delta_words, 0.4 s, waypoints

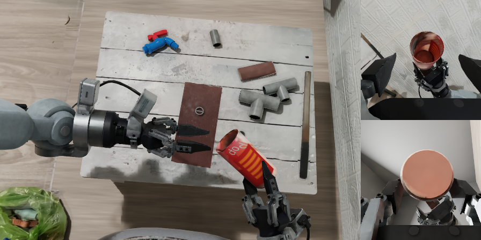R 144 786 154, -25 -23 94, -42 90 10, 56. L 50 755 200, 99 6 -10, -1 -81 -58, 85. Camera 1239, 0 95 30, 100 0 0

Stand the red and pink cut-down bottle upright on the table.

R right 0 tipaway 0 close 41 L right 46 down 10 near 16 tipaway 0 open 1
